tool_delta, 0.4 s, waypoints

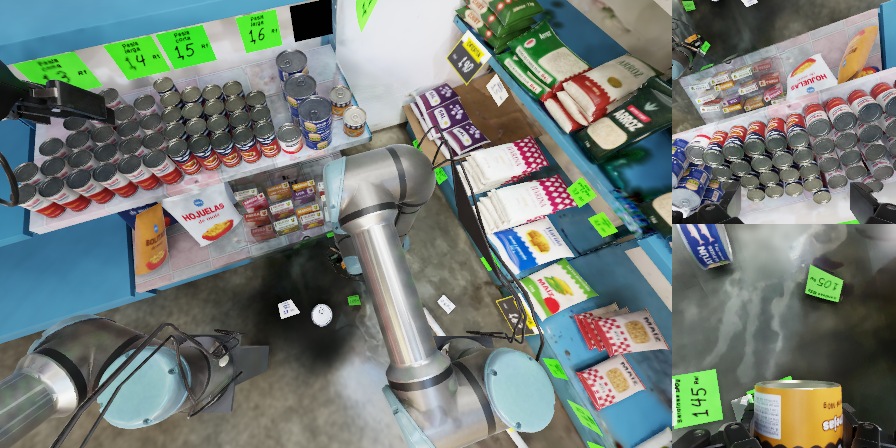R 53 1160 305, 8 99 -14, -88 0 -47, 66. L -369 324 298, 0 88 47, -100 -1 0, 88. Camera 1254, 0 93 38, 100 -1 0

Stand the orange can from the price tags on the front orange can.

R498468346495464493460
